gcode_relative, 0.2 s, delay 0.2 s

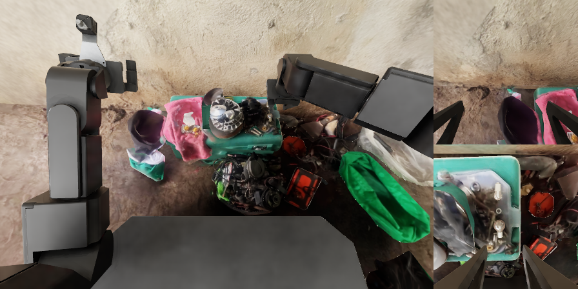R 635 -172 280, 13 -3 -99, -6 -100 2, 43. L 616 285 440, 86 12 -49, 5 -99 -16, 99. Base. Camera 216 25 760, 50 0 -87, 0 -100 0

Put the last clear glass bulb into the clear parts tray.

T1 G91 G1 X-14.8 Y1.6 Z8.4 A0.7 B-4.0 C1.4 S60.3
